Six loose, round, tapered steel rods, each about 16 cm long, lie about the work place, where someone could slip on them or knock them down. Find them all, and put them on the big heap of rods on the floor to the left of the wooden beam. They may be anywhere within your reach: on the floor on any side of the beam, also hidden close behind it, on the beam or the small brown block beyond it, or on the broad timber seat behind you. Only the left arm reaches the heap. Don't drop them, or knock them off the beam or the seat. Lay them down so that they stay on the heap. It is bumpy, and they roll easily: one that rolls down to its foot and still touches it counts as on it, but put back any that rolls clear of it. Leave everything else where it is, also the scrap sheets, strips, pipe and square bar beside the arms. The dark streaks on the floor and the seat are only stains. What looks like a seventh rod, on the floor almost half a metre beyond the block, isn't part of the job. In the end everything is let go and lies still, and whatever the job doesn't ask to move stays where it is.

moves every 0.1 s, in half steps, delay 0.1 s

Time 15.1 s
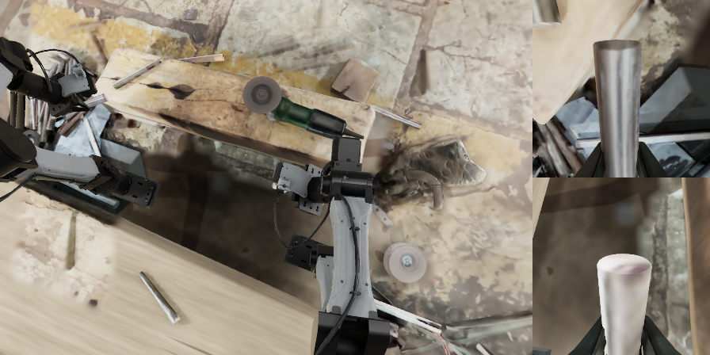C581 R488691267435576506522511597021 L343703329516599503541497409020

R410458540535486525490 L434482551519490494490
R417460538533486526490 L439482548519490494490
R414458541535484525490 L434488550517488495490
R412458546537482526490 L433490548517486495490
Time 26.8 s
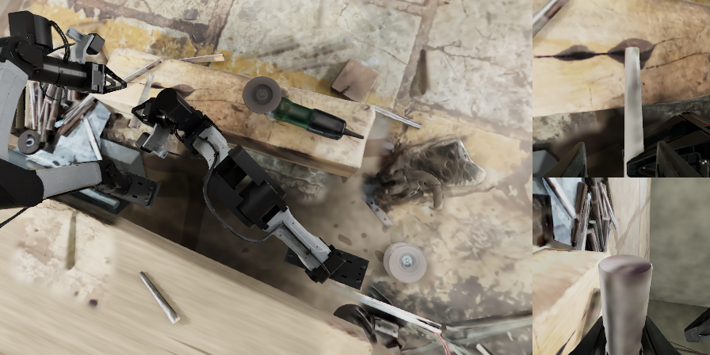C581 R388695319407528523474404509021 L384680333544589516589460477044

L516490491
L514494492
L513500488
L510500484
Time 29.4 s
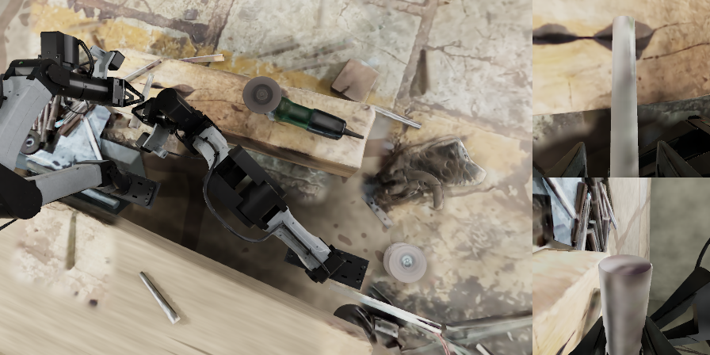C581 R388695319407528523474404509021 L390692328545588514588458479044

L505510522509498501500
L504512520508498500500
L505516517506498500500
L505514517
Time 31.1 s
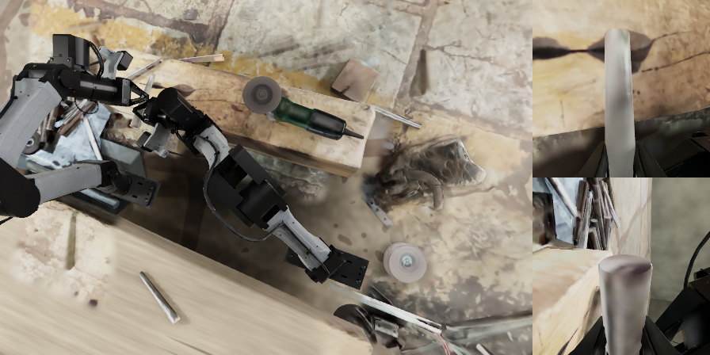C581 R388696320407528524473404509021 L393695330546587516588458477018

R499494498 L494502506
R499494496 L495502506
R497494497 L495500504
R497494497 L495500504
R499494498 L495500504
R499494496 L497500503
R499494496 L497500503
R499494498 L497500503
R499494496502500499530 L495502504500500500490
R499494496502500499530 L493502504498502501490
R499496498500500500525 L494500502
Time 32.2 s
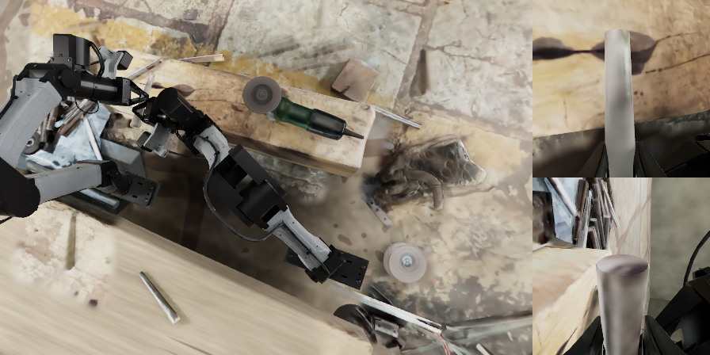C581 R388695319407527524474404508037 L391697332543589518590461479018

R505508503496502495500 L513490488495506489490
R530512503494504494495 L505486488495508483490
R551508497494504494495 L491488492496510480490
R573500492488504489500 L468492499494508481490
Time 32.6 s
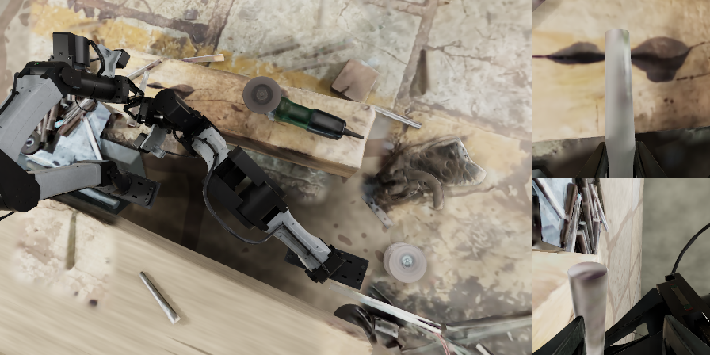C581 R387691318406523524477403504047 L386699334536591519593467482018

R589506496481506485500 L462488507496510480490
R591516495475504480500 L463480515499512482490
R589526496467504474500 L464472526503512482490
R586534493459504469500 L463468530504510484490
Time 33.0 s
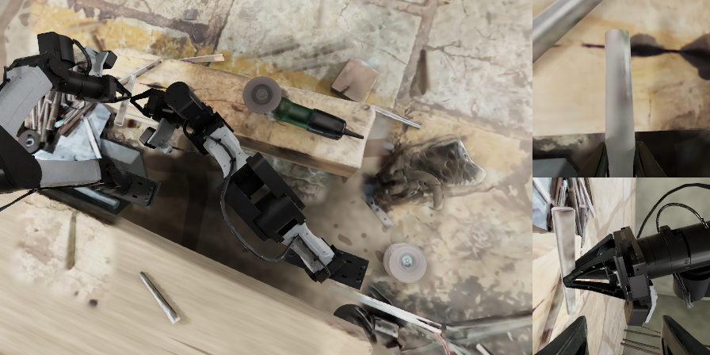C581 R399679320407522528479402504045 L374704336533593515594469487018

R584540493454506466500 L463470530502508485490
R586544493449508463500 L463474530500506487490
R585542497447510462500 L461476529500504487490
R584536500447510464500 L461476529500502487490
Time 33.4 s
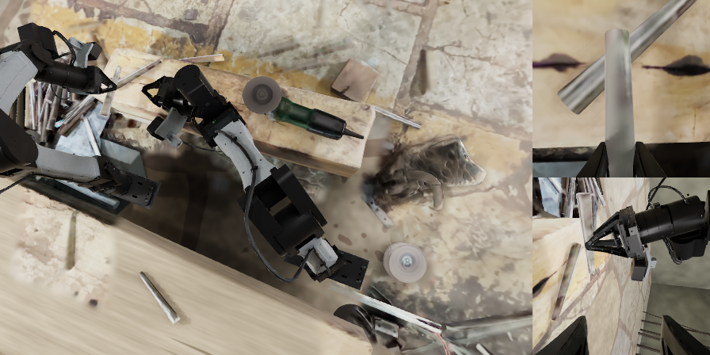C581 R411671323410532531472405515045 L362704343529594516595472488018

R585532499445512464500 L459476531499500490490
R591536495443514465500 L460478533499500490490
R590540493443514465500 L462478533499500490490
R594544494443516465500 L459482531501498489490
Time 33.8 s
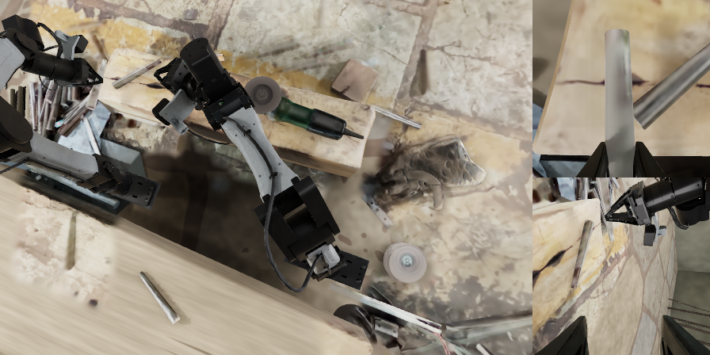C581 R422664327416544533465411529045 L350706349523596515597478492018

R598548493441518466500 L459484531501498489490
R598550493442518468500 L459486531501498489490
R602558492442520468500 L461490535501498489490
R602566492443522469500 L459494536501498491490
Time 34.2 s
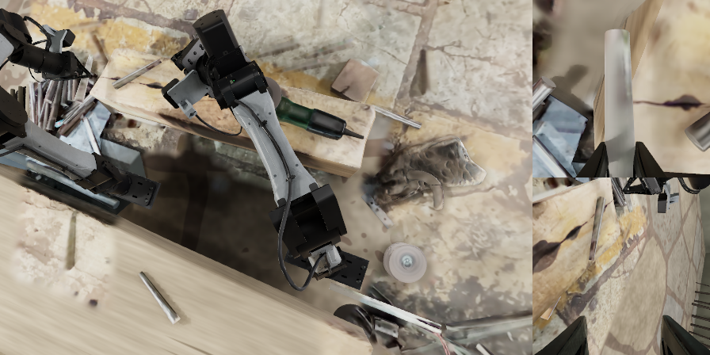C581 R435656332424554535462418543045 L338708355518597515598483498018

R600580492441522470500 L461496535501498491490
R599592495439522471500 L461500537502498493490
R599598497439522473500 L460502539502496493490
R599604497440522474500 L460504539504496493490
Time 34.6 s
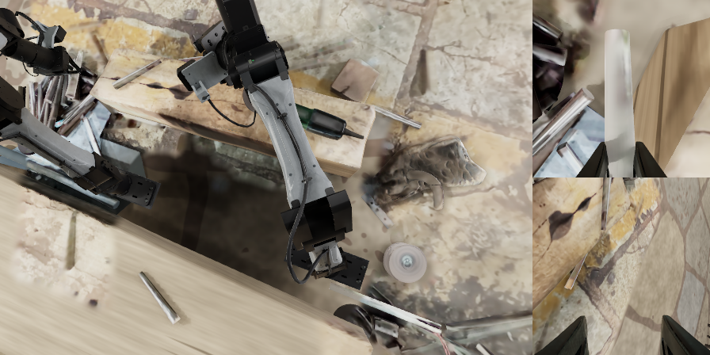C581 R449652336432563538463426555045 L327712360512599513599488502018

R600606492441522476500 L458510542505496494490
R598602493441524478500 L458514542506494494490
R596598492442522480500 L461514543507494496490
R596600492445524483500 L461520543507494496490
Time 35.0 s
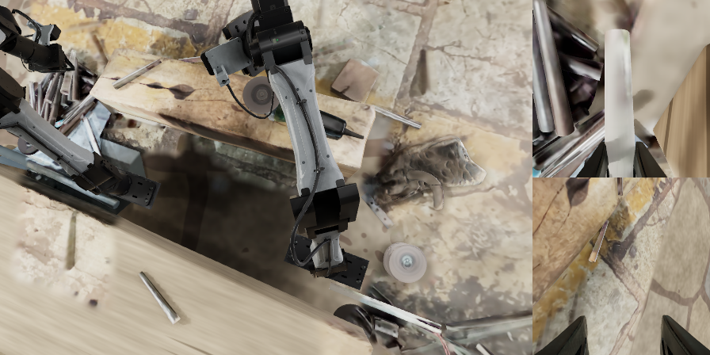C581 R463654340441571539466435568045 L317718365506599511600493507018

R597604489445524485500 L461522543507494496490
R594608486443524486500 L463526543509494495490
R593604488446524487500 L470534538508494493490
R591606489447524489500 L479542534508496493490
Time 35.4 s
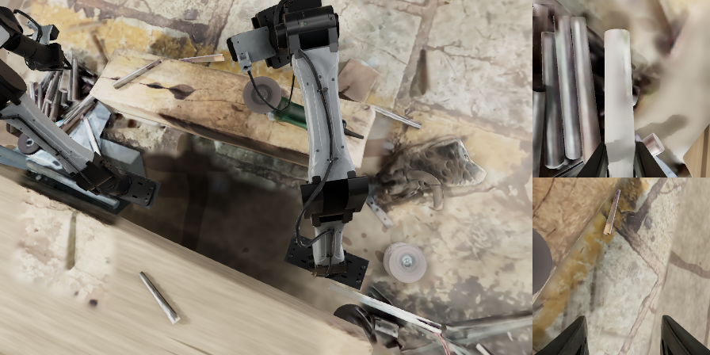C581 R478656344450577540472442577045 L308727370500599510599499511018

R589608483447524491500 L483544534508496491490
R589610483448524493500 L496534528510498491490
R587610482448526493500 L503522524511500488490
R585610483448526495500 L510510520513502488490
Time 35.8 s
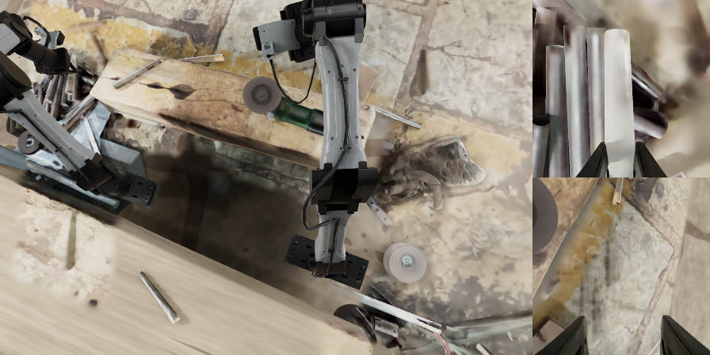C581 R492661348458581540480449584045 L304737372497600509599502513018

R583612479449526497500 L513498517510502486490
R583616477449526497500 L518496511508502485490
R582616475449526499500 L523494506505502482490
R580616475451524498500 L524492503505502482490
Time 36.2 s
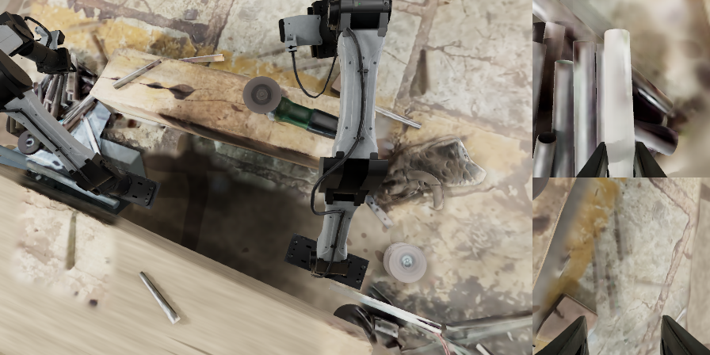C581 R506666351465585539490455589045 L302739374495599512599504514018

R579618472452524500500 L525490505505504482490
R576618468454524499500 L523490506507504481490
R576622467454526501500 L522490504505504484490
R576622467454526501500 L519488507506504486490
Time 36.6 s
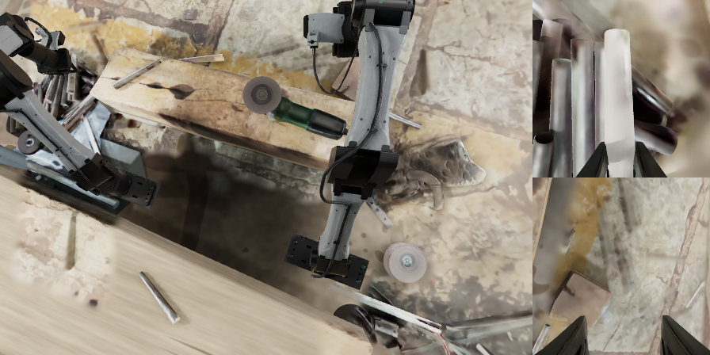C581 R519673353472588538500460592045 L303739374496599512599502514018

R573628465454524501500 L517488509507504488490
R572636463453524502500 L514490510506504492490
R574632461455524503500 L507492510505502496490
R571624459459524502500 L502494508
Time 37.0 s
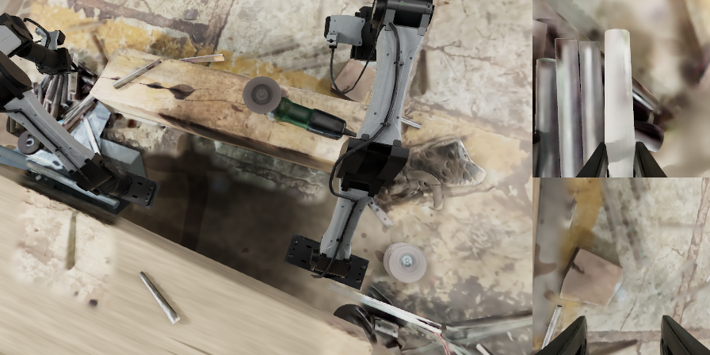C581 R532681353479591535510466594045 L305739374502599514599497514018

R570622454461522502500 L499494504
R568626450459522502500 L499494502
R563634445457522503500 L499496502
R561638440457520503500 L499496502
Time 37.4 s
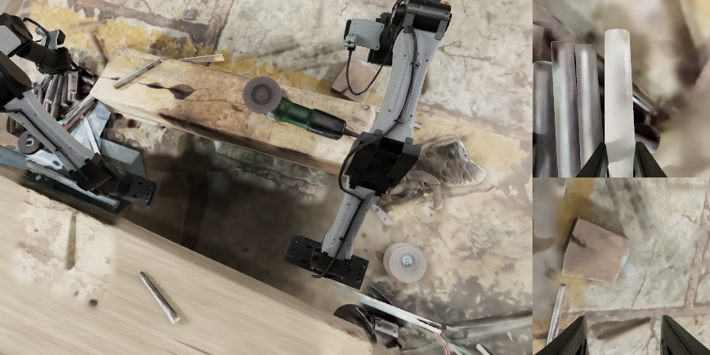C581 R545688353487593534519469593045 L305739375502599514599496513018

R559640432455520503500 L499496502
R537622436458514507500 L498496501
R535620437460514506500 L500496500
R535624429460514506500
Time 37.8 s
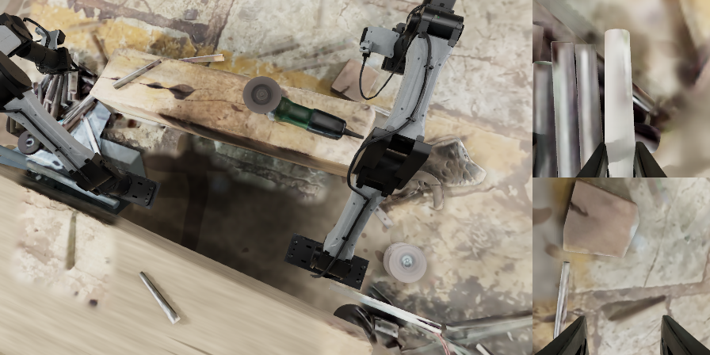C581 R556696350493595531526472593045 L305739375502599514599496513018

R544636418458516507500
R525620425461512508500
R532608427464514507500
R534610425464512505500
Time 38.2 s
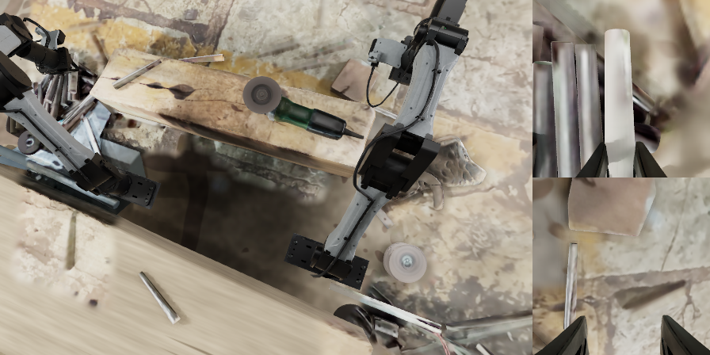C581 R563704346498597526531476592045 L305739375502599514599496513018

R538624413459514504500
R537628407457514505500
R539632402457514505500
R519618413461508508500
